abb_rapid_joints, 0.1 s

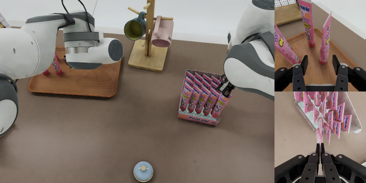R joints 65 -7 -42 -121 -8 116 -21, 488 -225 190, 1 -2 -100, 76 -65 2, 5. L joints -21 27 -3 -105 71 122 -122, 700 376 77, 44 68 -59, 84 -54 0, 57. Camera 2 2 851, 57 7 -82, 12 -99 -1
T_ROB_R: MoveAbsJ [65.3,-7.5,-42.2,-120.7,-8.4,115.6,-20.6], vmax, fine, tool0;
T_ROB_R: g_MoveTo 4.6;
T_ROB_L: MoveAbsJ [-20.9,26.6,-3.3,-104.5,71.1,122.3,-122.4], vmax, fine, tool0;
T_ROB_L: g_MoveTo 57.4;

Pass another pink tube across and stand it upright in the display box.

T_ROB_R: MoveAbsJ [65.3,-6.7,-42.5,-122.5,-8.0,118.1,-20.7], vmax, fine, tool0;
T_ROB_R: g_MoveTo 0.3;
T_ROB_L: MoveAbsJ [-20.0,29.7,-2.0,-102.2,72.6,124.6,-122.5], vmax, fine, tool0;
T_ROB_L: g_MoveTo 57.8;
